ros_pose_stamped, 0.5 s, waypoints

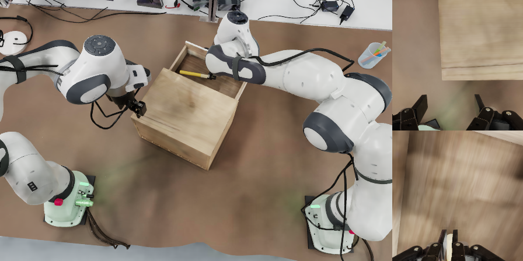R 512 -10 155, 1 18 -98, -99 11 1, 13. L 244 262 293, 1 0 -100, -37 -93 0, 70. Camera -174 1 1164, 39 3 -92, 9 -100 1
right_pose: {position: {x: 0.5121, y: -0.0097, z: 0.1545}, orientation: {x: -0.665, y: 0.741, z: 0.064, w: 0.065}}
right_gripper: {position: 0.0129}
left_pose: {position: {x: 0.2441, y: 0.2622, z: 0.2934}, orientation: {x: -0.983, y: 0.186, z: -0.003, w: 0.001}}
left_gripper: {position: 0.0700}

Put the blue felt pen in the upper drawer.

right_pose: {position: {x: 0.5089, y: -0.0186, z: 0.1915}, orientation: {x: -0.665, y: 0.741, z: 0.064, w: 0.069}}
right_gripper: {position: 0.0320}
left_pose: {position: {x: 0.2441, y: 0.2622, z: 0.2934}, orientation: {x: -0.983, y: 0.186, z: -0.002, w: 0.002}}
left_gripper: {position: 0.0701}
